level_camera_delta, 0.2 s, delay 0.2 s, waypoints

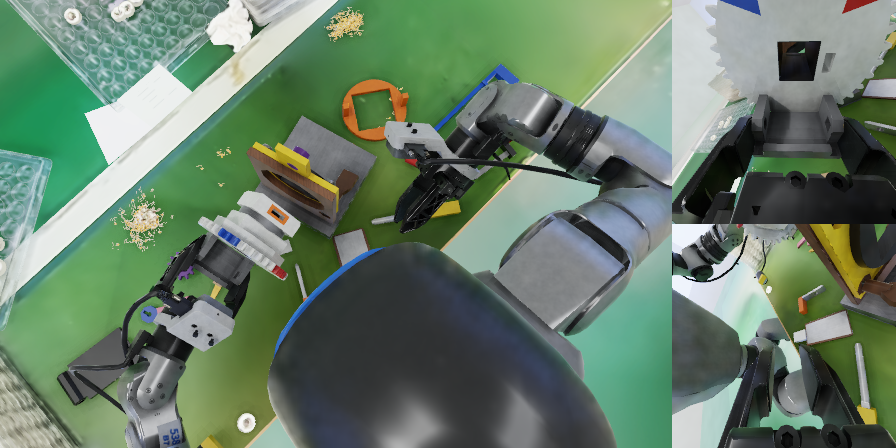R 85 637 127, -59 46 -66, -16 73 66, 22. L -140 637 79, 41 24 88, 70 54 -48, 65. Camera 765, 0 98 19, 100 0 0

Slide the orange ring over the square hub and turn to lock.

R510510525537483493499 L510540505479496468459
